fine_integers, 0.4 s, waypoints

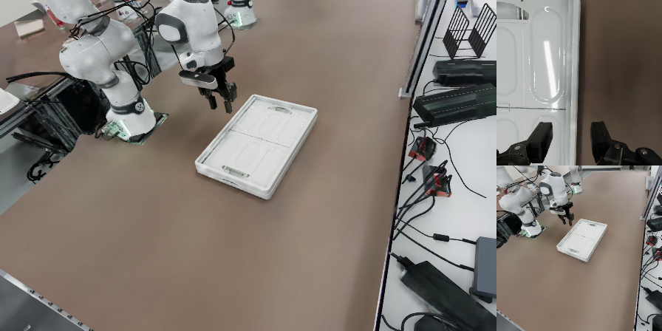R 388 67 137, -1 0 -100, -100 3 1, 43. Camera 880 -605 744, -35 56 -75, 90 41 -12
38824,6701,13718,21832,-22561,-85,4260

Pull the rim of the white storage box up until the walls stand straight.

38893,7535,5564,21254,-23093,32,3932
